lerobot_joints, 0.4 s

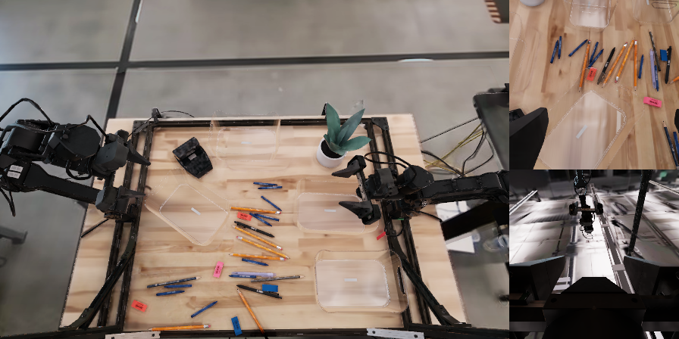R joints 0 21 1 36 -3 5, -13 -205 273, -7 96 29, -99 -9 6, 80. L joints -5 48 83 -81 -2 -7, -12 287 355, -2 -71 -70, -100 -2 6, 80. Camera -307 7 1033, 42 1 -91, -1 -100 -2
{"right_j1.pos": 0.1, "right_j2.pos": 20.7, "right_j3.pos": 1.0, "right_j4.pos": 35.5, "right_j5.pos": -3.5, "right_j6.pos": 5.1, "right_grip.pos": 100, "left_j1.pos": -4.9, "left_j2.pos": 48.3, "left_j3.pos": 83.3, "left_j4.pos": -81.4, "left_j5.pos": -2.0, "left_j6.pos": -6.6, "left_grip.pos": 100}

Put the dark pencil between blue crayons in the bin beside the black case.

{"right_j1.pos": 0.1, "right_j2.pos": 20.7, "right_j3.pos": 1.0, "right_j4.pos": 35.5, "right_j5.pos": -3.5, "right_j6.pos": 5.1, "right_grip.pos": 100, "left_j1.pos": -13.5, "left_j2.pos": 55.9, "left_j3.pos": 79.3, "left_j4.pos": -77.4, "left_j5.pos": -1.1, "left_j6.pos": -15.8, "left_grip.pos": 100}
